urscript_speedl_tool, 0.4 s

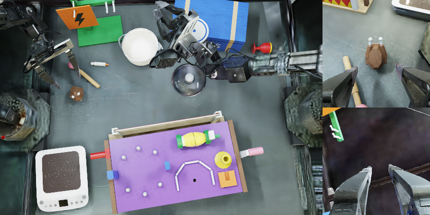R -15 698 414, -70 -6 72, 26 -95 17, 27. L -304 891 281, 43 55 -72, -86 1 -50, 63. Camera 949, -1 98 21, 100 1 0

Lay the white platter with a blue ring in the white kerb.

speedl(in_tool([-0.070, -0.043, -0.083, -0.06, -0.14, -0.10]), a=5) # right
rq_move(148) # right
speedl(in_tool([0.000, 0.000, 0.000, 0.00, 0.00, 0.00]), a=5) # left
rq_move(0) # left
